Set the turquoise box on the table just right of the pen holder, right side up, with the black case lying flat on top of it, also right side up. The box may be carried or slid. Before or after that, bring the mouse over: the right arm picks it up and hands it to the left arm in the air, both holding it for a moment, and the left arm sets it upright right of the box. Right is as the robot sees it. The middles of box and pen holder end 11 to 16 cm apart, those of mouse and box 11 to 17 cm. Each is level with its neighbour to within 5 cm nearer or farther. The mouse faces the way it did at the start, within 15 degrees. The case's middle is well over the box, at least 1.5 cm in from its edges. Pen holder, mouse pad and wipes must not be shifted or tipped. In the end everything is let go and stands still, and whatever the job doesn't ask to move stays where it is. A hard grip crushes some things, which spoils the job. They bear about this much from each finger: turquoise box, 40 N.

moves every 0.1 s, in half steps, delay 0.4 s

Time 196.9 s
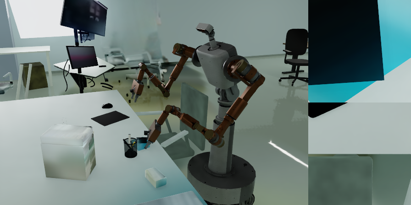C520 R457689790470595490465499594084e527683824 L487714647450587499498500600084e581668588

L475498510500494500500
L475500510500494500500
L479500509
L478498507500496500500
L473498505500494500500
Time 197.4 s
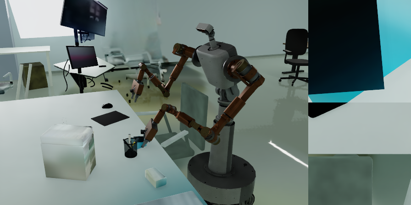C520 R457689790470595490465499594084e527683824 L481714650450587497493500600084e576667593

L473500505499494502500
L477500504
L479500505500496500500
L478498502
L499476502
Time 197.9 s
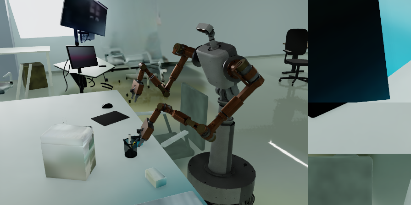C520 R457689790470595490465499594084e527683824 L475714652450587494488500599084e572665598

L520454503
L519434501
L512420502
L506422500
L506426500
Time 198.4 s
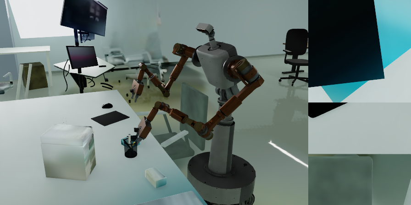C520 R457689790470595490465499594084e527683824 L473710654450586493487500599084e568662600

L503460499
L498490499
L500500500
hold
hold
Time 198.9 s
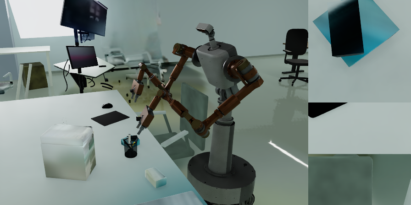C520 R457689790470595490465499594084e527683824 L475691654449586494487499599084e565659599

R490500503e496498499
R466504511500506500500e482494496
R434508522501512498500e467488492
R406510533501514498500e451482488
R388510543501516498500e442476484
R378516552501518496500e432468483
R374518555502518494500e425462482
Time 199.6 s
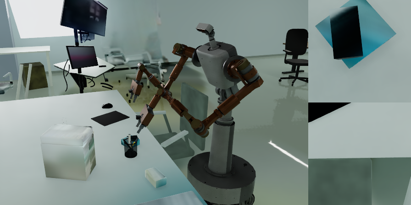C520 R450690792471595492469499595084e522681823 L475691654449586494487500599084e564658599

R378520557500518494500e424456482
R386524557500516494500e425452482
R398526554501512492500e429448484
R414528542500508489500e433446485
R430526533497506490500e440448488
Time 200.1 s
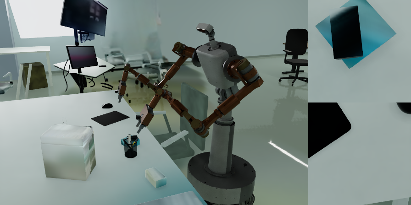C520 R418695806474597498485498599084e506673818 L475691654449586494487500599084e564658599

R443522521497504492500e450454490
R456518513498500493500e460460493
R471512508e472470496
R484506503e484482498
R494502500e492492499
